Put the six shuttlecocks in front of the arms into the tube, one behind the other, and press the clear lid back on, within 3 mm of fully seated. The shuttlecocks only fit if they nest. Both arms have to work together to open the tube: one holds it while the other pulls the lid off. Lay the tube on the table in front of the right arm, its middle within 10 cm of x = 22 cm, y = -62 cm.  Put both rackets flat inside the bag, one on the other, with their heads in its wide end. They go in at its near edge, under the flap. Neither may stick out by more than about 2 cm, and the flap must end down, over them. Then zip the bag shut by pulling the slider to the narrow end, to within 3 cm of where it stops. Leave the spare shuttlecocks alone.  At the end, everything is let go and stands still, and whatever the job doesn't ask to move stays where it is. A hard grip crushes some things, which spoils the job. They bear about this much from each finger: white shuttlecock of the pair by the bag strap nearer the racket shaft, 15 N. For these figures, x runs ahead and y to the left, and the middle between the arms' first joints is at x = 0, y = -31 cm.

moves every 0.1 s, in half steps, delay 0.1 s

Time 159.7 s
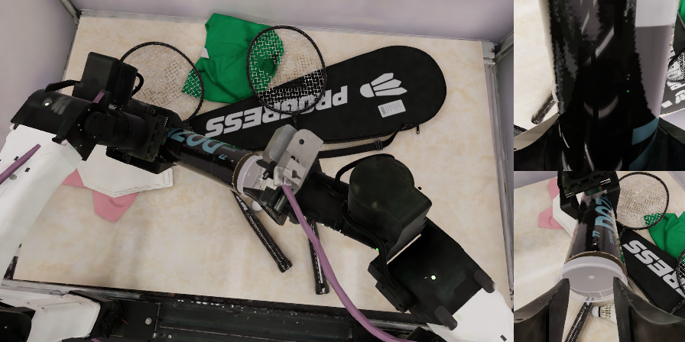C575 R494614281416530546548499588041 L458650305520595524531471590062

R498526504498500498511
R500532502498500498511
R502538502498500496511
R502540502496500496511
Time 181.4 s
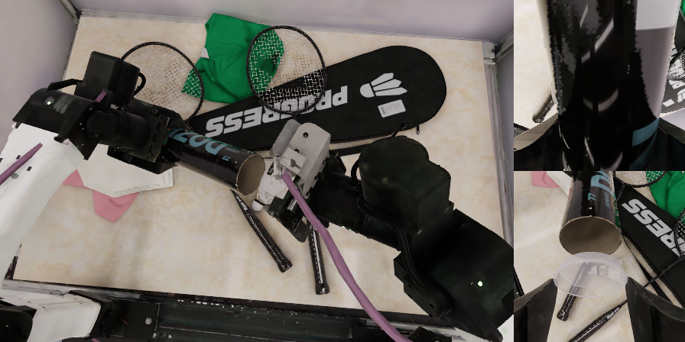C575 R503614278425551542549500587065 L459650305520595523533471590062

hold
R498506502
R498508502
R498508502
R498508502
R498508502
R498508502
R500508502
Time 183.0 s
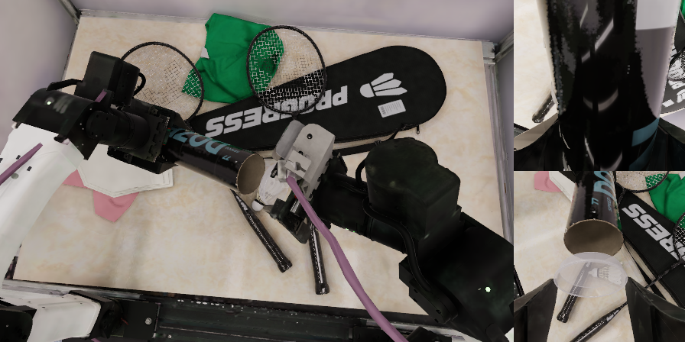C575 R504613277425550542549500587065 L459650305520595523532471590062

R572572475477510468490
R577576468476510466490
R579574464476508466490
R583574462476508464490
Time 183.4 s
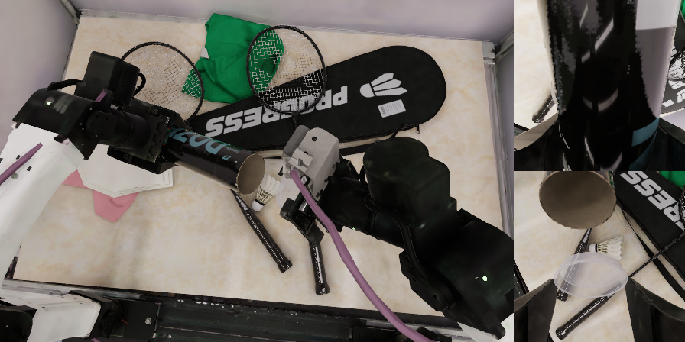C575 R511623276433563540553503585065 L459650305520595523532471590062

R587570461476508464490
R585566461476508466490
R584570459476508464490 L488502481494494501490
R586570457476508464490 L476504464488488499490
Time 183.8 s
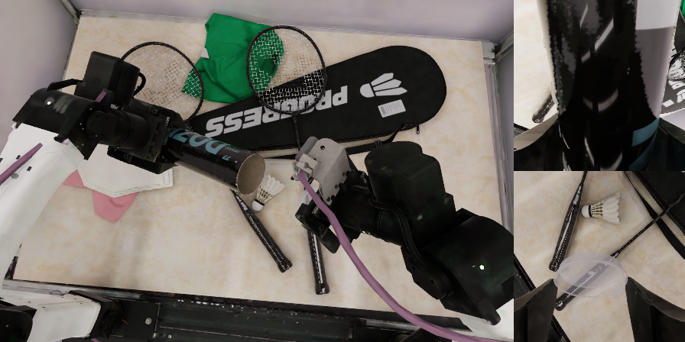C575 R521633273444575535557504582065 L459650305520595523532471590062

R582566458476506464490 L467504449484482500490
R584566459476506464490 L461498436480480500490
R586566459474506464490 L461490432482480500490
R584568459474506464490 L463488431482480498490
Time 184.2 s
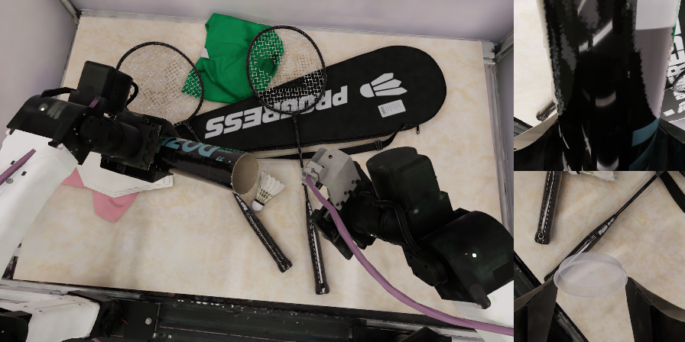C575 R531643269457586529561504579065 L454652299517597517525479594062

R584570457472508465490 L463496427478478498490
R584572455472506463490 L462498425476478498490
R582572458470506463490 L466498425476480498490
R584572457470506463490 L466498423476480496490
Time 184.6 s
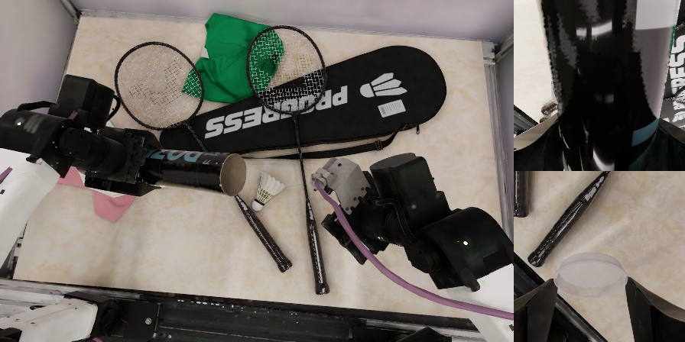C575 R541652266470593522565503576065 L448652292515598511514486598062

R584570457468506463490 L466498421476480496490
R582566456470506463490 L466498421476480496490
R578570456470504465490 L482496438479486496490
R574574458473504467490 L496494456485492495490
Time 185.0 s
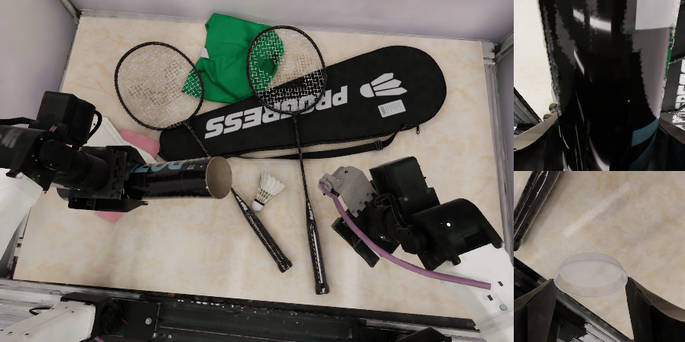C575 R551663262485598512569502572065 L441652284513599504504495600062

R569572463475504470490 L505494471489498495490
R552574475484502478490 L508496477491500495490
R535568484488500483490 L508496479493500495490
R523562490493498489490 L508496479493500495490
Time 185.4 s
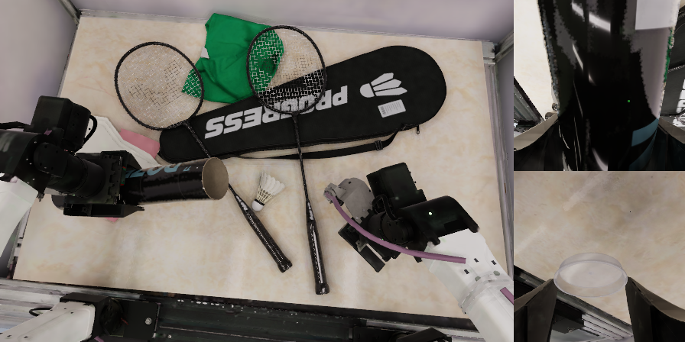C575 R559675258496600502571501570065 L440652282513599502502498600062

R515544492495498492490 L506496481495500494490
R514538495497498494490 L505496485
R513530493497498494490 L503496492
R513530491493498493490 L502498496
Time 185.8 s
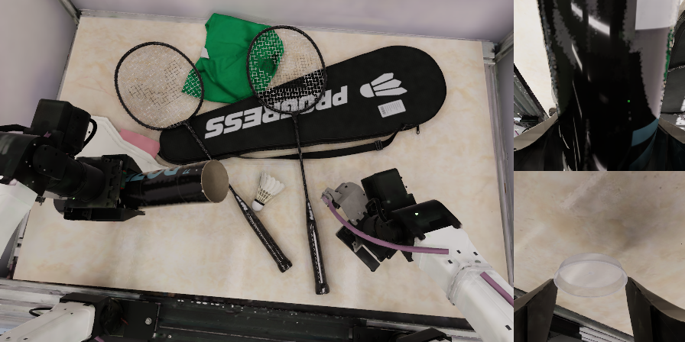C575 R560682258497600502571500570065 L441652279515599499502500600062

R513528487491498493490
R513524487491498493490
R514522482493498495490
R514520482491498495490
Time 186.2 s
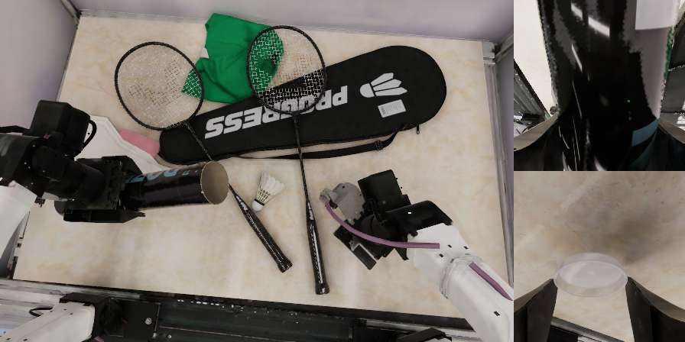C575 R560686259498600503571500570065 L441652279515599499502501600062

R514520482491498493490
R512514483491498493490
R512510483491498493490
R512504479491498493490
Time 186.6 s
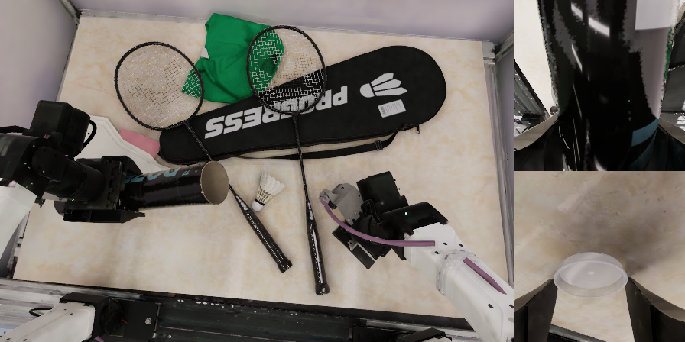C575 R560689259498600503571499570065 L441652279515599499502501600062

R512504479491498493490
R512504479491498493490
R514504478491498493490
R512504479491498493490
R512504481491498493490
R512504481491498495490
R508502483492500497490
R503502488494500499490
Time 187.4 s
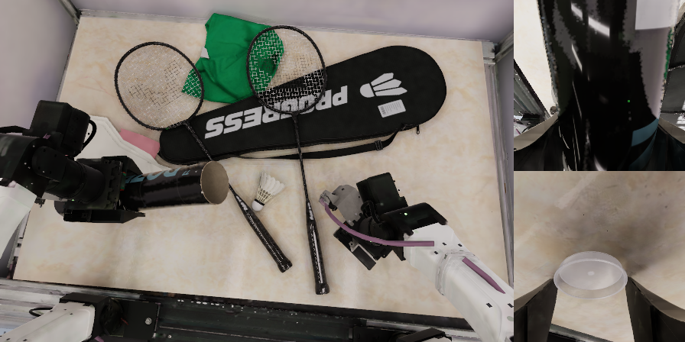C575 R561689259500600503571498571065 L441652279515599499502501600062

R503502488494500499490
R503502488494500499490
R503502490494500499490
R503502488
R503502490
R503502490
R503502490
R503500490
R503502490
R503502490494500499514
R503502490494500499514
R503502490494500499514
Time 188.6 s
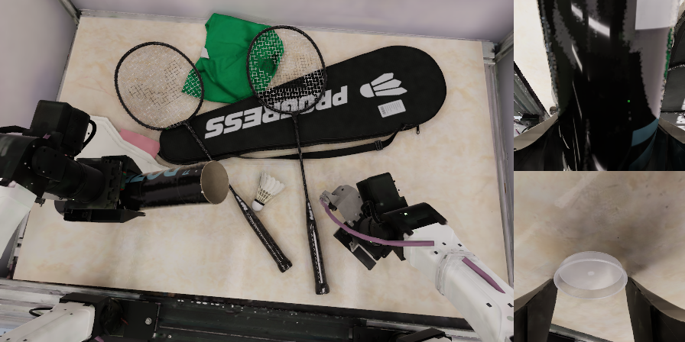C575 R561690258500600501570499571070 L441652279515599499502500600062

R498496500
R493492515507502505500
R492492517509502505500
R492492519509502505500
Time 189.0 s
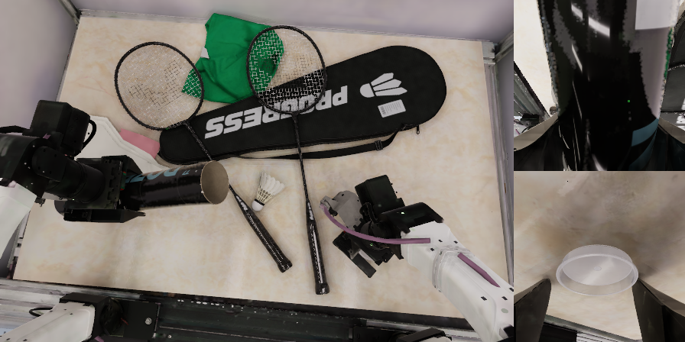C575 R563690255503600496570501571078 L441652279515599499502500600062

R492492517509502505500
R491492515509500505500
R489446515506504503500
R485402516506506503500
R462400526502522502500
R442422524498536502500
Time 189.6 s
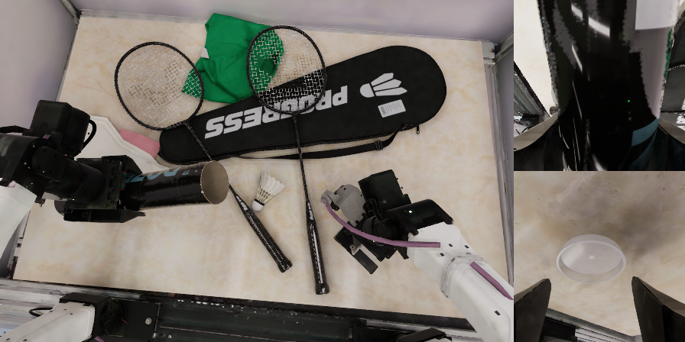C575 R561682259501600502571498570078 L441652279515599499502500600062

R450468501488534499500
R441498494482542498500
R436508500482550498500
R420506520488560499500
